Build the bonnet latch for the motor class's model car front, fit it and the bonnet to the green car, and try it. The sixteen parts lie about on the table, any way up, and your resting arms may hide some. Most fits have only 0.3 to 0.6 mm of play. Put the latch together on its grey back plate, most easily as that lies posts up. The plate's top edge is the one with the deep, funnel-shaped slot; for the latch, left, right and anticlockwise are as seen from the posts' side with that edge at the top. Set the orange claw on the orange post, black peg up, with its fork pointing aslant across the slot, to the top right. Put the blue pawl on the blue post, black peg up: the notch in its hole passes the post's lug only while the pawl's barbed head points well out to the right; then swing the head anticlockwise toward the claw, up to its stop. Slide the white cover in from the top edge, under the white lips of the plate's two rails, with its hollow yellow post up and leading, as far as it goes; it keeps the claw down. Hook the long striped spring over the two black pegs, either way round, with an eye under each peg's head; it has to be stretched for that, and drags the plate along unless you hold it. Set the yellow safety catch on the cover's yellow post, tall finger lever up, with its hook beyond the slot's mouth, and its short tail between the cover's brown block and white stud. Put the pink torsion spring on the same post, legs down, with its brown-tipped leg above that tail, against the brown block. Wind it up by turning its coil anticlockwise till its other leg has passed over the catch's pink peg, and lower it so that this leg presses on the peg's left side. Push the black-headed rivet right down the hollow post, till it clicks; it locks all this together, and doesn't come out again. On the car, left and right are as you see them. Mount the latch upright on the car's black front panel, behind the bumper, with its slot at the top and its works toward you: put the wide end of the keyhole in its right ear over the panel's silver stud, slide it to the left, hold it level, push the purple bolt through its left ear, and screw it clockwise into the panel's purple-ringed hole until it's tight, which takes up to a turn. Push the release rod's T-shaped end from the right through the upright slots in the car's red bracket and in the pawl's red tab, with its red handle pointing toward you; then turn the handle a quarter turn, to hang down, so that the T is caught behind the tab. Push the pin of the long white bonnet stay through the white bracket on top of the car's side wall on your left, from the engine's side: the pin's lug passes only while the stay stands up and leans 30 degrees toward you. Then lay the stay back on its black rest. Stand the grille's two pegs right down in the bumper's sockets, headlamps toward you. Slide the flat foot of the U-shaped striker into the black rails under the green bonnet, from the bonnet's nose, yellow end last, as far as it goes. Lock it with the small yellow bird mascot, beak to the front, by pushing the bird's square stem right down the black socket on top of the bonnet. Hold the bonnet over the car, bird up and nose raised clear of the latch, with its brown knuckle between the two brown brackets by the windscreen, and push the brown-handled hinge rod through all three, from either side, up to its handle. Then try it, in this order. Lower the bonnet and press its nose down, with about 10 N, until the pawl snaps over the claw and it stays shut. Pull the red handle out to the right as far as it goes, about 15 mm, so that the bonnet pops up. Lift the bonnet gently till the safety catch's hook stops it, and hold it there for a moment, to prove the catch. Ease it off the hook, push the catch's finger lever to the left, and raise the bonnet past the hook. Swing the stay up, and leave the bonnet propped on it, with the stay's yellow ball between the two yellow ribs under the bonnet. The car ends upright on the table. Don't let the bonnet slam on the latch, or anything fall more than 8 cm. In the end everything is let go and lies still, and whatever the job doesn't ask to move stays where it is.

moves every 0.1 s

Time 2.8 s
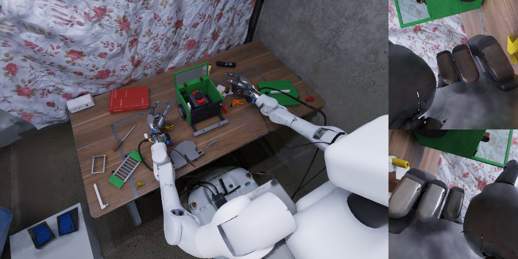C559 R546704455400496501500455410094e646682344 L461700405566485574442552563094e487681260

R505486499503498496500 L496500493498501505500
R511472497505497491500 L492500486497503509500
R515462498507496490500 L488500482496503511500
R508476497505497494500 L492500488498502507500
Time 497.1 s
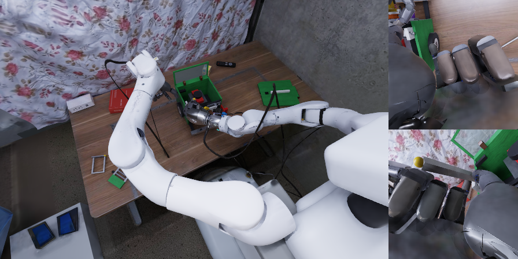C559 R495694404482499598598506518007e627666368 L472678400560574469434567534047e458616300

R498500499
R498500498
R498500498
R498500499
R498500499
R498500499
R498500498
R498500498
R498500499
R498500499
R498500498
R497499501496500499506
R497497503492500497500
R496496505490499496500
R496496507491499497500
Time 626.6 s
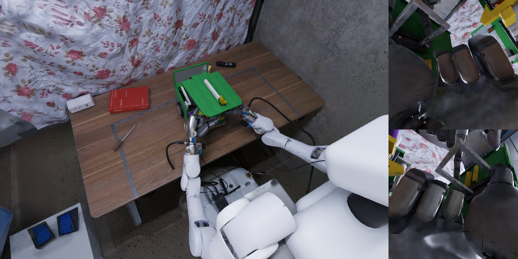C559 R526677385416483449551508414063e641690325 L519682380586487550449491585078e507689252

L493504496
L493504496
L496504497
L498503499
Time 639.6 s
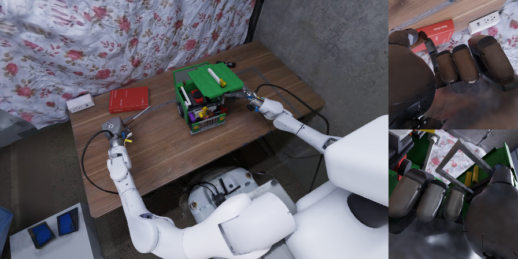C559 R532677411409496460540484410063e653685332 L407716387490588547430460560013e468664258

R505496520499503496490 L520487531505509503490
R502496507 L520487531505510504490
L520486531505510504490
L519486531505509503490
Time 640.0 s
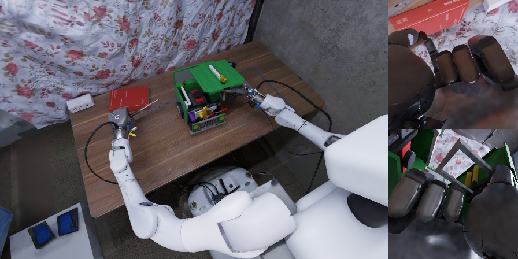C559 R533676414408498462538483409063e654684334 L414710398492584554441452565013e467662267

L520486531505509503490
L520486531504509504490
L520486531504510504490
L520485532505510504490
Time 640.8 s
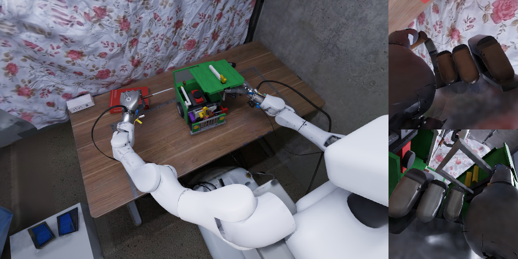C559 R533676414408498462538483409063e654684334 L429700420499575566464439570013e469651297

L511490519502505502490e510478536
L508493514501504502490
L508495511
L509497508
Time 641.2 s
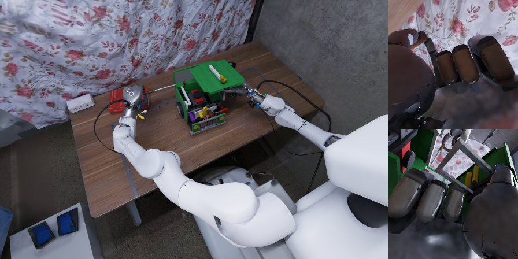C559 R533676414408498462538483409063e654684334 L432698425499575567467437570013e472646305

L511501506
L509500505
L509500505
L509499505
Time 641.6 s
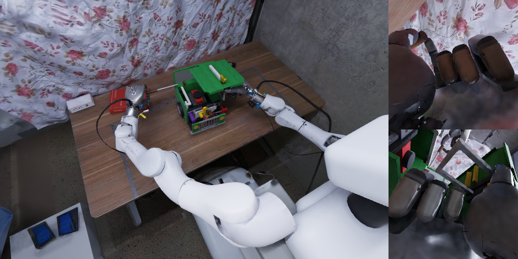C559 R533676414408498462538483409063e654684334 L435698426500575567468437571013e472646305

L510499505
L507500503e493513480
L504501501e493511482
L508510496e498504495
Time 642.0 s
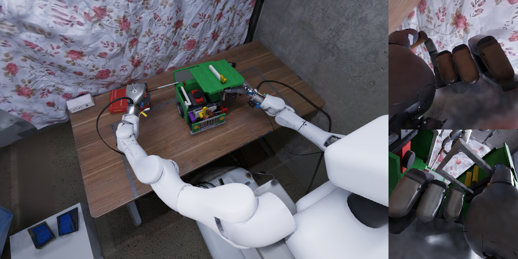C559 R533676414408498462538483409063e654684334 L436696427500574567468436570013e470649300

L506507499
L503499501e502497505
L503500501
L502501501e501497505
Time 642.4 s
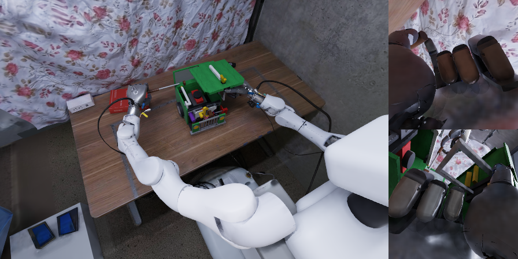C559 R533676414408498462538483409063e654684334 L437698427500574567468437571013e471650300

L502501501e501496506
L504500502
L502500501e501497504
L500502499e501497504
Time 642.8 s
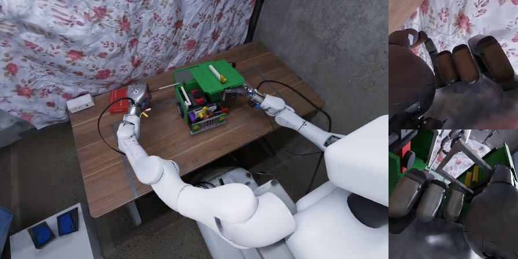C559 R533676414408498462538483409063e654684334 L437697427500574567468437570013e471650300

L501502499
L501501500e501497505
Le502497506
hold
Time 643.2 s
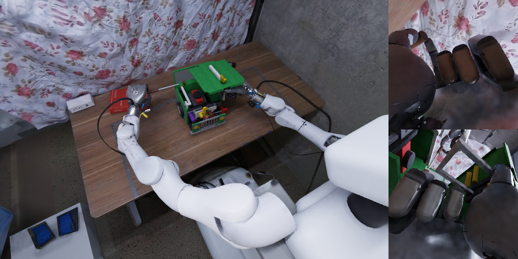C559 R533676414408498462538483409063e654684334 L436698427500575567468437571013e471650300

L503499502
L503502500
L503502500
L502501501e501497505
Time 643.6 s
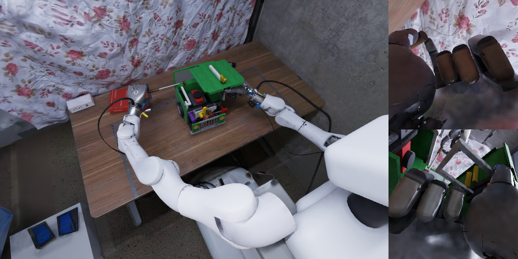C559 R533676414408498462538483409063e654684334 L437698427500574567468437571013e471650300

Le501496505
L502500501
L503500501
Le501497504
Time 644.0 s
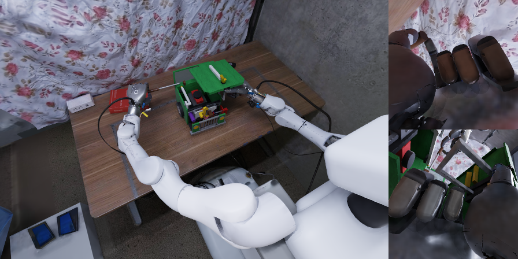C559 R533676414408498462538483409063e654684334 L437697427501574567468437571013e471650300

L500502499e501497505
Le501496505
Le501496505
Le501497505
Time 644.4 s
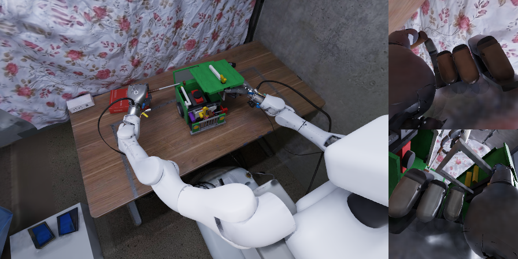C559 R533676414408498462538483409063e654684334 L437698427501575567468437571013e471650300

Le501496506
Le501496506
Le502497506
L502501501e502497506
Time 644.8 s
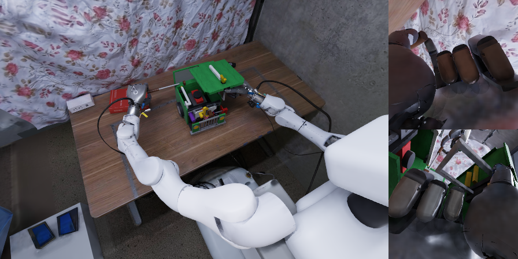C559 R533676414408498462538483409063e654684334 L437697427500574567468437571013e471650300

L502501501e502497506
L503502501e501496505
L503500501
hold
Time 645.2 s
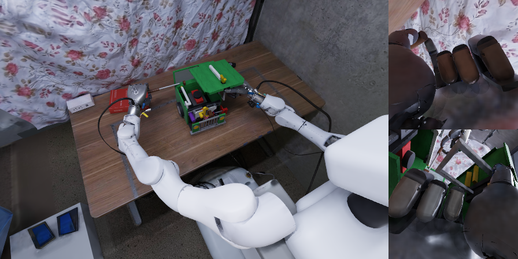C559 R533676414408498462538483409063e654684334 L437698427501574567468437571013e471650300

Le501497505
L500502500e502497506
Le502497506
L503500501
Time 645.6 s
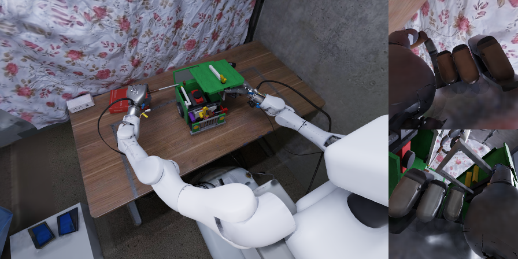C559 R533676414408498462538483409063e654684334 L437698427500575566468437571013e471650300

L503498502
L501500500e501497505
Le501496505
Le501496505
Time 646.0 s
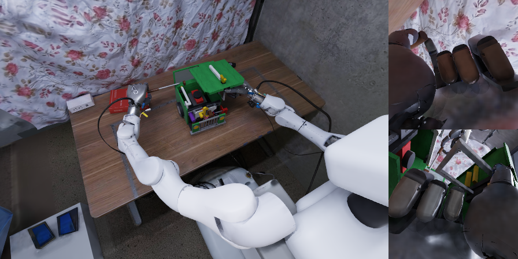C559 R533676414408498462538483409063e654684334 L437697427500574567468437570013e471650300

L501502500e501496505
Le501496506
hold
hold
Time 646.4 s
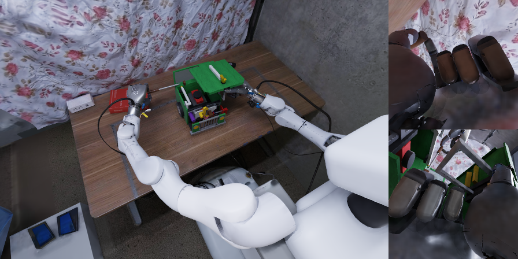C559 R533676414408498462538483409063e654684334 L437698427500575567468437571013e471650300

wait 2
L502499501
hold
Le501497505
L498502499e501496505
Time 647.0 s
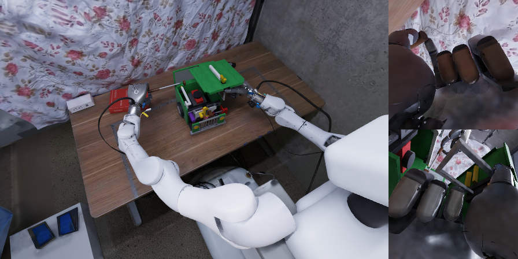C559 R533676414408498462538483409063e654684334 L437697427501574567468437571013e471650300

L499502499e501496505
hold
Le501497505
L499503499e501497505
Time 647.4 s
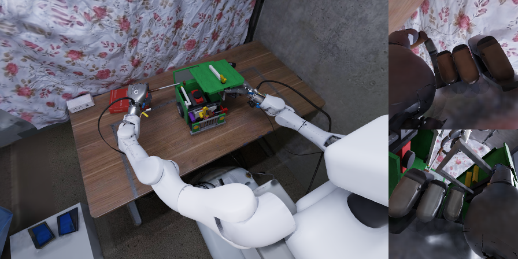C559 R533676414408498462538483409063e654684334 L437697427500574567468437571013e471650300

L499502499e501497505
hold
hold
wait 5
L504501500501500499490
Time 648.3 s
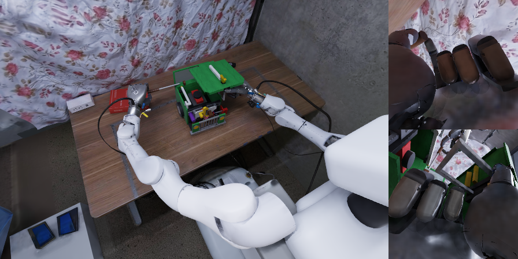C559 R533676414408498462538483409063e654684334 L437698427500574567468437571013e471650300

L506502501
L505503500501500499490e502503500
L505502500
L506502500502501499490
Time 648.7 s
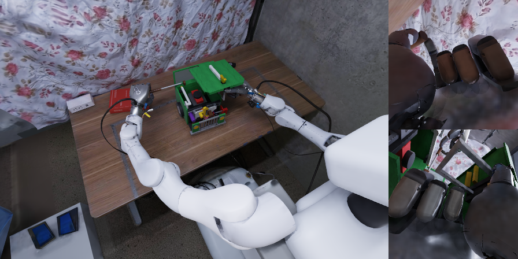C559 R533676414408498462538483409063e654684334 L440698428502573568468436570013e471652299

L505502499e502502501
L502502500e500502498
hold
L497501498
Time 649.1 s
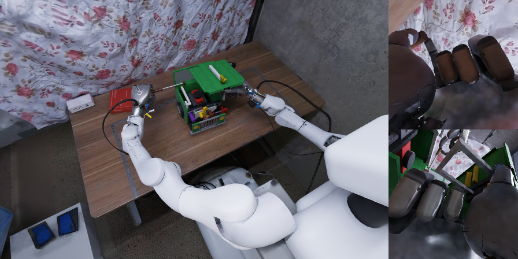C559 R533676414408498462538483409063e654684334 L442698428503572569468435569013e472652300

L497501498
L498501499
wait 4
L498498500
L497497500
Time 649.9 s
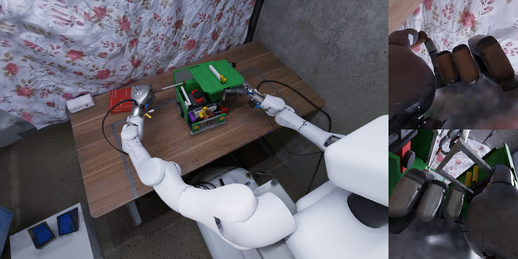C559 R533676414408498462538483409063e654684334 L441698428503572569468435569013e472652300

L499498500
L502499500e498506490
L503500500e498507490
L501502499
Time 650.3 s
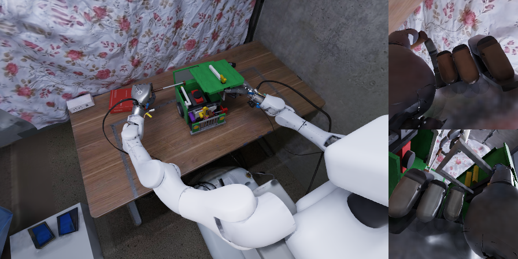C559 R533676414408498462538483409063e654684334 L442698428503573569468435569013e471653298

L501501500
L501501502
L502500501
L503499501e499505493
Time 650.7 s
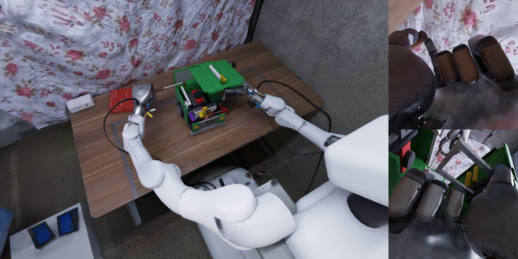C559 R533676414408498462538483409063e654684334 L443698429503573569468436569013e472654298

hold
L499501499
hold
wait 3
R488496498493500497490
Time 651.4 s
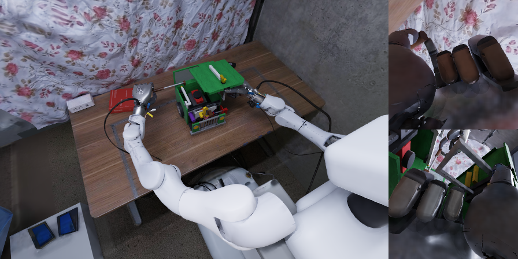C559 R532676414407498462538481409063e654684334 L444698429503573569468435569013e472654297

R475492496487500494490
R470487491486500494490
R473486491488500495490
R480488493492499497490
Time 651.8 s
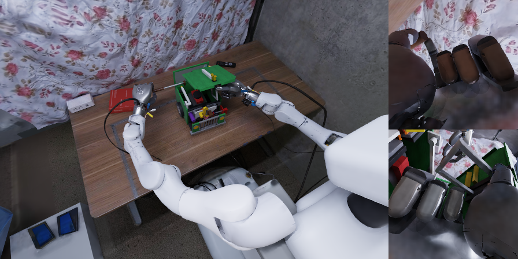C559 R523674413407499464534462414063e654683335 L444698429503573569468436569013e472654297

R484489495494499497490
R486492497493500497490
R487491497494500498490
R489492497496499499490
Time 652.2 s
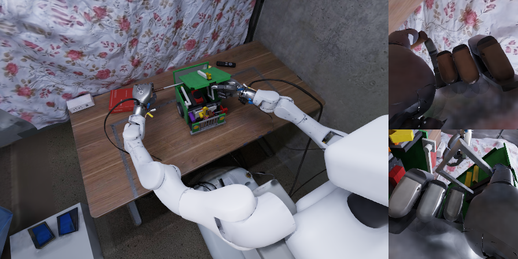C559 R517672412407499464533452419063e651683338 L443698429503573569468436569013e472654297

R491494498497499499490
R492495498497500499490
R494496498
R495499498496500502490
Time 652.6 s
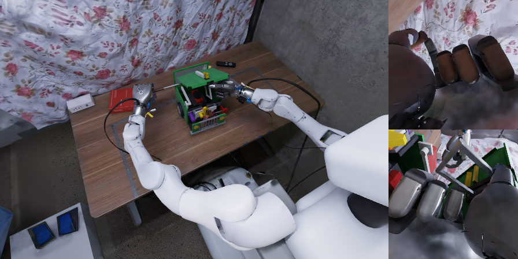C559 R514670411407498464532448421063e649684339 L443698429503573569468436569013e472654297

R495503500493500504490
R496506500494500503490
R499504500497500502490
hold
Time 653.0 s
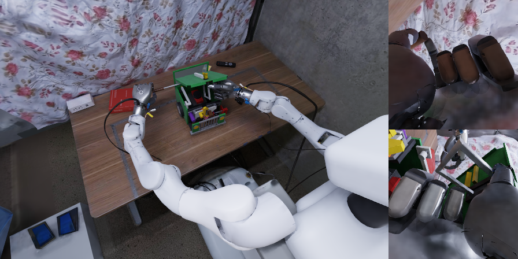C559 R513672411407492464534445424063e647685338 L443698429503573569468436569013e472654297

hold
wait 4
R500502501
R500505501500499500490
R500506501
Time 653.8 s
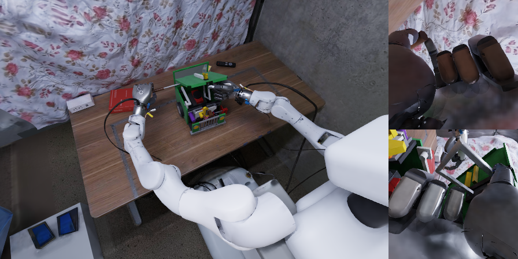C559 R513673411407491463535445425063e647685338 L443698429503573569468435569013e472654297

R500506500
R501503500
R502502500
R502502501
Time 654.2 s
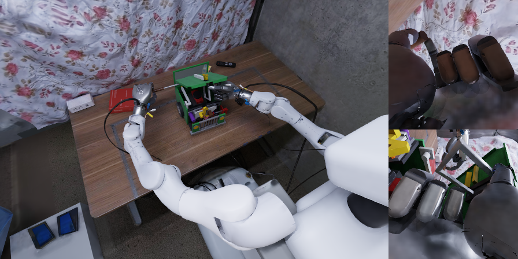C559 R514674411407491463535445425063e647685338 L443698429503573569468435569013e472654297

R503501502
R501501501501500498490
R499502500502500497490
R498502499502500497490
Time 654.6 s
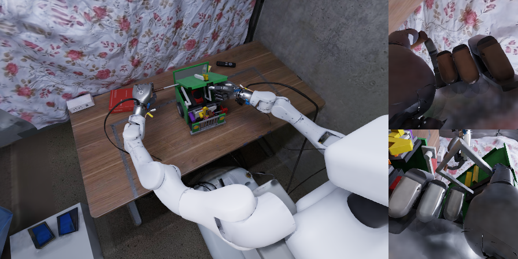C559 R514674412407494463534445424063e647684338 L443698429503573569468435569013e472654297

R497501499502500496490
R497502499502500496490
R497502499502500497490
R498504499
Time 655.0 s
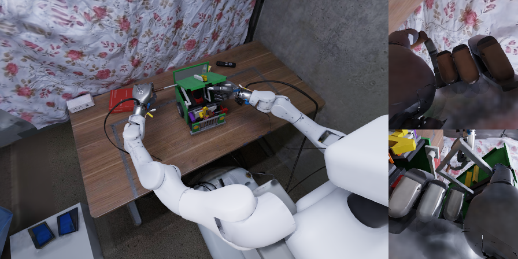C559 R513675411407498463532445423063e647684339 L443698429503573569468435569013e472654297

R498506499
R499507500
R499508500
R499505499
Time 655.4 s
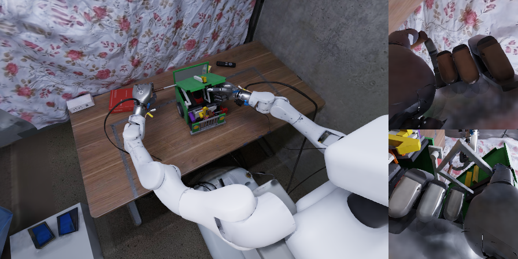C559 R513678411407499463531445423063e647684339 L443698429503573569468435569013e472654297

R499503499
hold
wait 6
L501500500
L502499500
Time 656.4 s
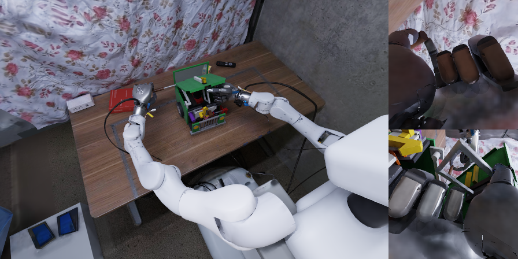C559 R513678411407499463531445423063e647684339 L444698429503572569468435569013e472654297

L502499500
L502500501
L503501501
L503501502
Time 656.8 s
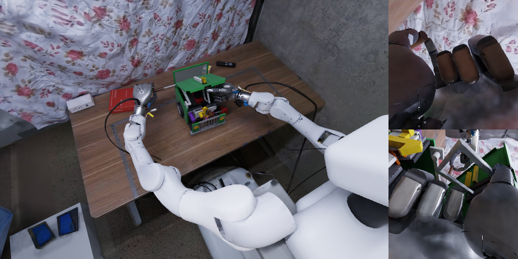C559 R513678411407499463531445423063e647684339 L444698429503572569468435569013e472655296

L504501502
L504500502
L504499502
L504500501
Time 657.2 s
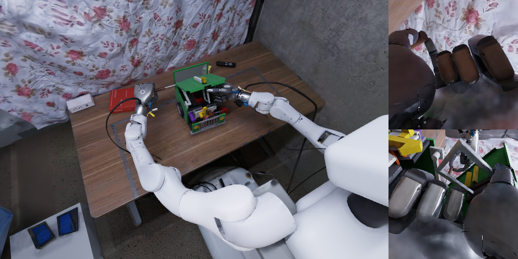C559 R513678411407499463531445423063e647684339 L445698430503573569468436569013e472655296

L503500500
L503501501
L503501502
L503500502
L504499502
